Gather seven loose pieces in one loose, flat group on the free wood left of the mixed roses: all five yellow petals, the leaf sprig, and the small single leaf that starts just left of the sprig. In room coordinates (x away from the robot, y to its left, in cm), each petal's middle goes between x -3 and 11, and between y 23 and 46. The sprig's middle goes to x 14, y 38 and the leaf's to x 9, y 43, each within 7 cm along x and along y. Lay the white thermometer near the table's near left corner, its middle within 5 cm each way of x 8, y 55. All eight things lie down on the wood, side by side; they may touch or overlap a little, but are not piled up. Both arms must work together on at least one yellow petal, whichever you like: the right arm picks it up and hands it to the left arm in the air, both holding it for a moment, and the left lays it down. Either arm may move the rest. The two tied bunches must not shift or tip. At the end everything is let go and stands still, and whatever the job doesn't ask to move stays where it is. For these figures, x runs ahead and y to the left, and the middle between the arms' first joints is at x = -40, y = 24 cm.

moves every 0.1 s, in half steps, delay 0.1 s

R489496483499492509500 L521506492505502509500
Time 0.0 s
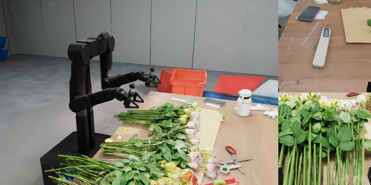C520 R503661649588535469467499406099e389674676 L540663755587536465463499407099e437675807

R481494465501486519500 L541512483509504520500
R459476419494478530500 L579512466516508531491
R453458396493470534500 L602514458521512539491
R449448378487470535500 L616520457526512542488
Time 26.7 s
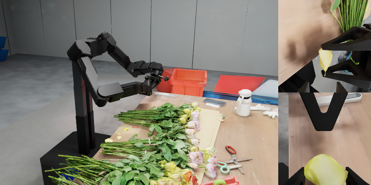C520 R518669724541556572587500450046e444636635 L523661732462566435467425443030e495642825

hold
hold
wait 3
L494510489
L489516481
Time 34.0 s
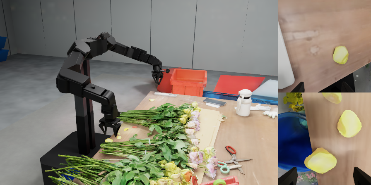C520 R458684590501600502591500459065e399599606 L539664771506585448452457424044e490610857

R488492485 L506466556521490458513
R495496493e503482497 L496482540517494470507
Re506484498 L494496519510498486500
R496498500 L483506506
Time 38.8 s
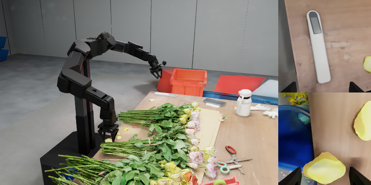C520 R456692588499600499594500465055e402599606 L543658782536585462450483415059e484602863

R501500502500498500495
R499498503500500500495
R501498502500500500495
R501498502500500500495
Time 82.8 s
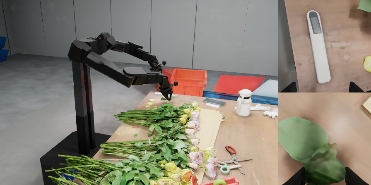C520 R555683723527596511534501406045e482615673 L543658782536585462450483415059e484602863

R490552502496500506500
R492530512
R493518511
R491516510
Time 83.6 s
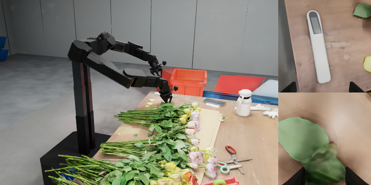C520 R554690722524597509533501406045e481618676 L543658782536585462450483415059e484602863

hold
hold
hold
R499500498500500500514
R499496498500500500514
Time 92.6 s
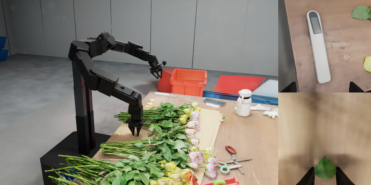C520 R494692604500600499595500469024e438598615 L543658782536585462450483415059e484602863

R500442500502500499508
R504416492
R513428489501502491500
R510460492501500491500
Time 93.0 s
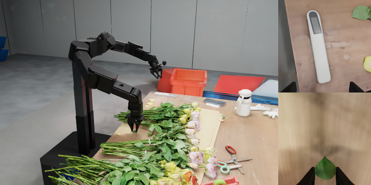C520 R493685605497600500595502470024e437596614 L543658782536585462450483415059e484602863

R500486500e495486498
R497490499e497486497
R495488493
R499486492
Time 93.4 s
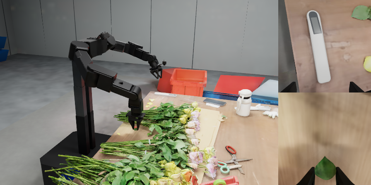C520 R494683605500600500595501470024e436593613 L543658782536585462450483415059e484602863

R500488494
R501492497
hold
hold
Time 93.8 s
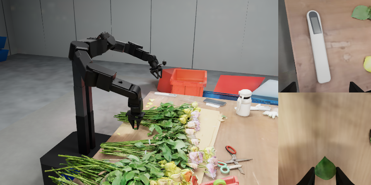C520 R494681604501600500595499470024e435592613 L543658782536585462450483415059e484602863

hold
hold
hold
hold
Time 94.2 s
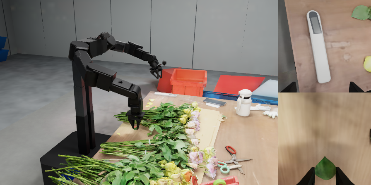C520 R494681604500600500595500470024e435592613 L543658782536585462450483415059e484602863

R498488524502504499500
R498476548502508499500
R501460583503508497500
R505450613506512493500
R511454633506508493500
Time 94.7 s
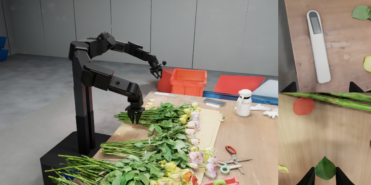C520 R493677613500600502592501462024e431591611 L543658782536585462450483415059e484602863

R516460637507506495500
R522474641505506496500
R529484643505506496500
R540494656508504497500e557536526
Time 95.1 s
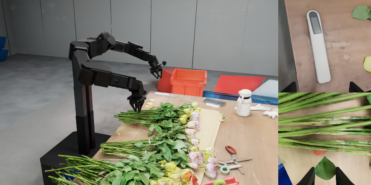C520 R498667638506600504585497447024e430590611 L543658782536585462450483415059e484602863

R547500662508502497500e573546537
R548508664511506496500
R549502655511508494500
R550504654511508496500
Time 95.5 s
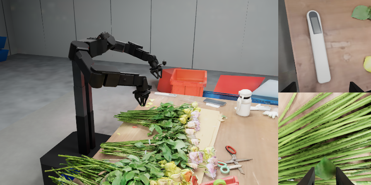C520 R506667663509599506579496439024e442596617 L543658782536585462450483415059e484602863

R548508653509508497500
R550514652509508497500
R553516649509508497500
R559522642507512495500
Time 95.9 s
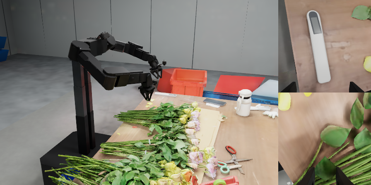C520 R516668690513599511573498432024e457603629 L543658782536585462450483415059e484602863

R568528633507516495500
R567534629508516497500e573534612
R570536626507518495500e567532618
R568536622505516496500
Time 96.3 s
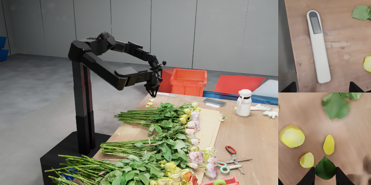C520 R528672715518597514565499424024e472610648 L543658782536585462450483415059e484602863

R562544622504516499500
R549564597503514501500
R538576575500510500500
R520578531497508503500
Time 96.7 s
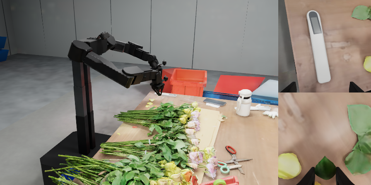C520 R540678737522596517559501419024e480615669 L543658782536585462450483415059e484602863

R506570511497506503500
R503548501
R500538504
R498522511
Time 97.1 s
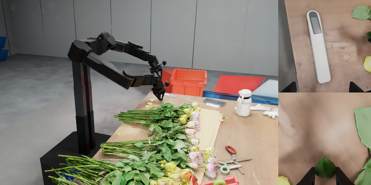C520 R542688738522596516556500417024e481619675 L543658782536585462450483415059e484602863

R497514514
R497510516
R497510516
R495510517
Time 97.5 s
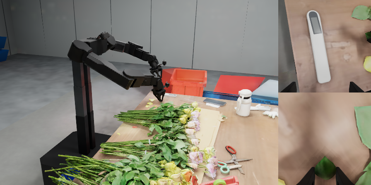C520 R542690737522596515556500417024e481619676 L543658782536585462450483415059e484602863

R494508513
R498504505
hold
hold
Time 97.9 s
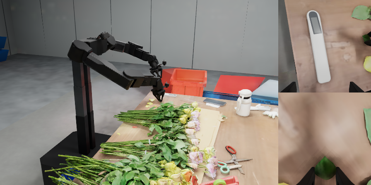C520 R541691739522596515556500417024e481620677 L543658782536585462450483415059e484602863

hold
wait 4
R500498500500500500514
R500496500500500500514
R500486500500500500510
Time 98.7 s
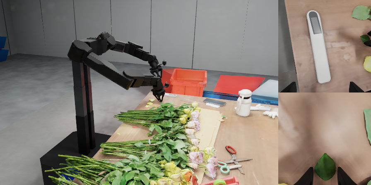C520 R541691740522596515557500417032e481620677 L543658782536585462450483415059e484602863

R500478500
R503456501503506501500
R503436501503510501500
R488414468504520500500
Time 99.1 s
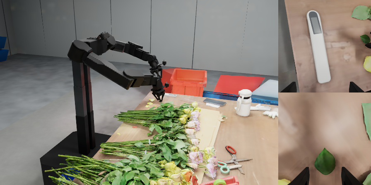C520 R540689739520597512553499416037e480620676 L543658782536585462450483415059e484602863

R473402438507530502500
R450426393508534504500
R441450368506536504500
R430462368504534505500
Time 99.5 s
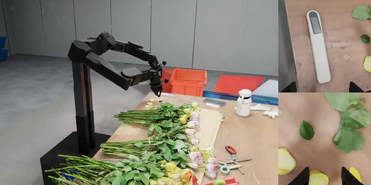C520 R534676725520598508532501405037e477617663 L543658782536585462450483415059e484602863

R429462377506532504500
R424468381506532504500
R424472375507536506500
R421476373505536507500e420468398
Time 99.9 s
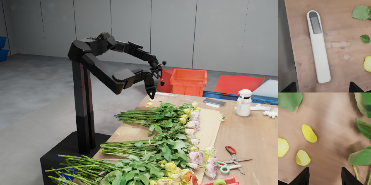C520 R521671700517598504506503400037e465615642 L543658782536585462450483415059e484602863

R421478373504536505500e415460401
R424474368501534502496
R420480370502536506500
R417488373503538508500
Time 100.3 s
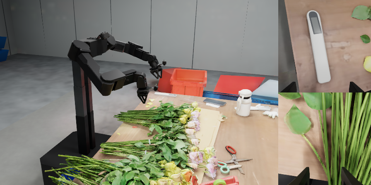C520 R507669675513599501479504402035e449611625 L543658782536585462450483415059e484602863

R416492377504538505500
R414494376504538505500e384468439
R414496372504538505500e383464447
R421502367500538506500
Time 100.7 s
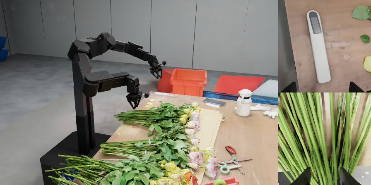C520 R492669651508600500454504411034e429608613 L543658782536585462450483415059e484602863

R423516371503542508500
R427536371501544508500
R430544362500546506500
R440544377500540506500
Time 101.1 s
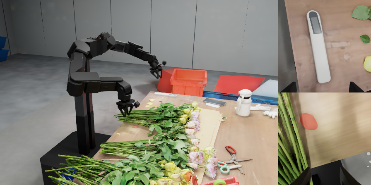C520 R480673632504600500436503423034e412606608 L543658782536585462450483415059e484602863

R447540392498536507500
R464526420500528504500
R470518436501522502500
R480504456500514500500
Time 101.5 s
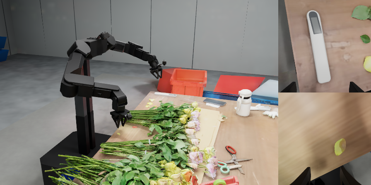C520 R471684613500600500421500439034e404607607 L543658782536585462450483415059e484602863

R485494471498508501500
R494488483
R494488485
R494488485
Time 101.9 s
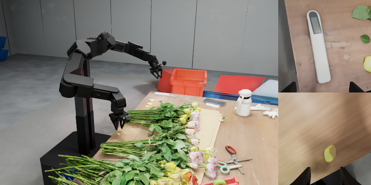C520 R469685611499600500419499441034e403607607 L543658782536585462450483415059e484602863

R494488485
R495488487
R499492492
R503494497
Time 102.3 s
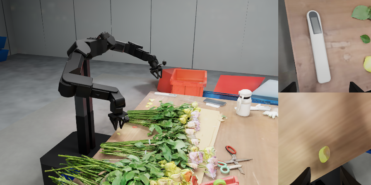C520 R468684609499600499418498442034e402607607 L543658782536585462450483415059e484602863

R502496499
R502496499
R502496499
hold
hold
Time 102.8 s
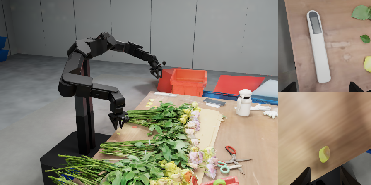C520 R468684609499600499418499443034e402606607 L543658782536585462450483415059e484602863

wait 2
R499514503
R500526504
R498532505
R493538511
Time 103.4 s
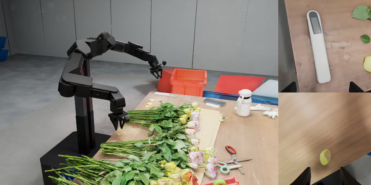C520 R469684608501600498418500443034e401607607 L543658782536585462450483415059e484602863

R497532514
R502532516
R502532518
R502534518
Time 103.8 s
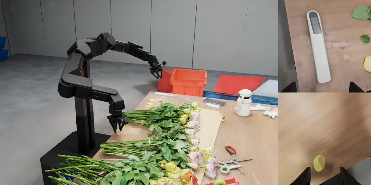C520 R467687607500600497418499443034e401608607 L543658782536585462450483415059e484602863

R502530518
R502528518
R502522518
R502520516
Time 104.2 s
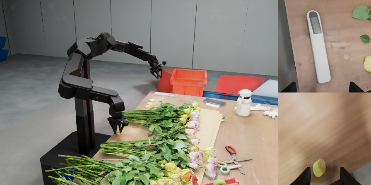C520 R467690607500600497418499443034e402609608 L543658782536585462450483415059e484602863

R504518518
R502518518
R503516520
R502516518
R503514514
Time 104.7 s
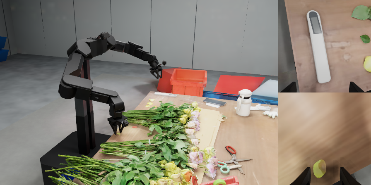C520 R468691608500600498418499443034e402610608 L543658782536585462450483415059e484602863

R500508506
hold
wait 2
R501506502
R500510500
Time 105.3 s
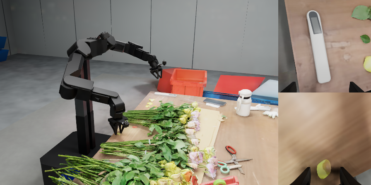C520 R468692609500600499418499443034e402611608 L543658782536585462450483415059e484602863

R498508501500502500495
R498506501500502500495
R498506501501500502495
R495506498501500502495
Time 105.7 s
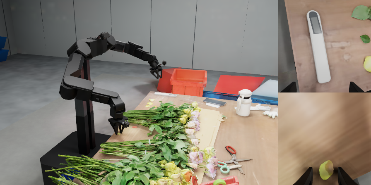C520 R468692609500600499418500443029e403611609 L543658782536585462450483415059e484602863

R495504498501500502495
R496502495498502501495
R495502498499502503495
R496502500501500502495
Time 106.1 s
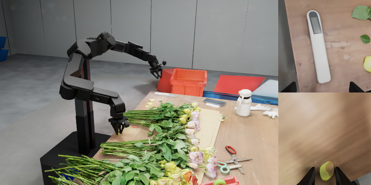C520 R469692609501600499418500443022e403611609 L543658782536585462450483415059e484602863

R499500496500500500495
R497500497500500500495
R497500497500500500495
R497498499500500500495
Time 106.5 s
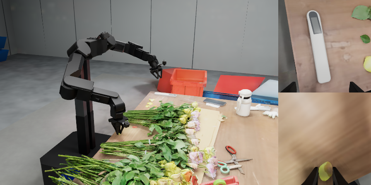C520 R469692609501600499418500443016e403611609 L543658782536585462450483415059e484602863

R497494499500500500495
R497488499500500500495
R500476500500500500495
R503466501500498500508
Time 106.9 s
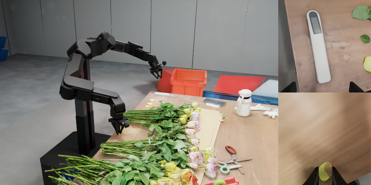C520 R468692609500600500417500444015e403611608 L543658782536585462450483415059e484602863

R506438500
R509412497496496495500
R510430492495496493500
R509462495495494493500
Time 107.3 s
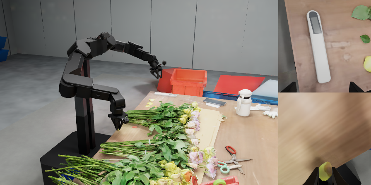C520 R468685610498600501416499445015e402608608 L543658782536585462450483415059e484602863

R503486501
R501488502
R501488502
R501488502
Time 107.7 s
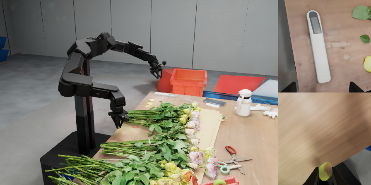C520 R469682609500600500417500444015e401606607 L543658782536585462450483415059e484602863

R501490497
R500492496
R501494497
R504494499
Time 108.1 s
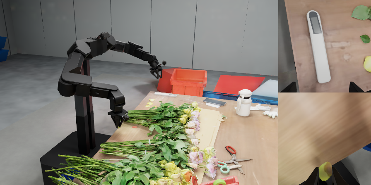C520 R468681609500600500418500443015e401605607 L543658782536585462450483415059e484602863

R504496499
hold
hold
hold
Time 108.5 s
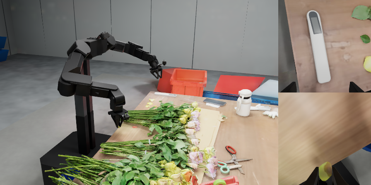C520 R469681609500600499418500443015e401605607 L543658782536585462450483415059e484602863

R510488522500494500500
R522476543499488498500
R546460585500476494500
R562452616502466493500
R577458644504460492500
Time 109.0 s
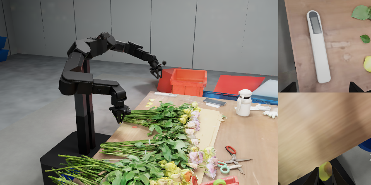C520 R472675615501600496422498437015e405603607 L543658782536585462450483415059e484602863

R581464649504458492500
R577476646502460495500
R577480638500462496500
R578490642502460495500
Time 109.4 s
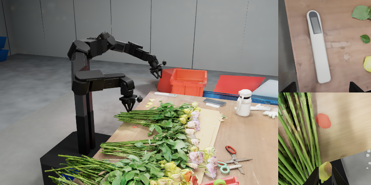C520 R486668640506600497439501421015e422604610 L543658782536585462450483415059e484602863

R578496637502462495500
R576502636500464496500
R578502631499466496500
R579506627499468496500
